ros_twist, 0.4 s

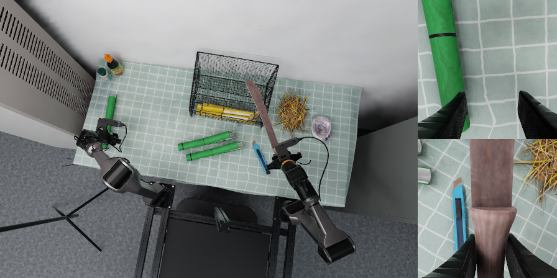R 220 -205 163, 43 7 -90, 45 -88 14, 26. L 231 549 80, 24 -4 -97, -12 -99 1, 47. Camera 40 73 1308, 19 2 -98, 11 -99 0

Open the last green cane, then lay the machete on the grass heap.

right_twist: {linear: {x: 0.000, y: 0.000, z: 0.000}, angular: {x: 0.00, y: 0.00, z: 0.00}}
right_gripper: {position: 0.000}
left_twist: {linear: {x: 0.006, y: 0.058, z: -0.001}, angular: {x: 0.00, y: 0.02, z: 0.17}}
left_gripper: {position: 0.048}
